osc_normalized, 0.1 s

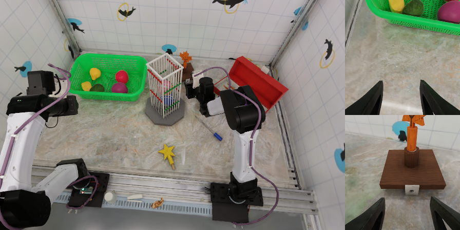R 513 -103 59, 85 39 -36, 41 -91 -2, 50. L 231 356 199, 55 12 -83, 21 -98 0, 40. Camera -156 -47 829, 52 2 -85, 8 -100 2

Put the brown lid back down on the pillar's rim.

[-0.003, 0.000, -0.003, -0.004, 0.004, 0.007, -0.05, 0.000, 0.000, 0.000, 0.000, 0.000, 0.000, 0.17]
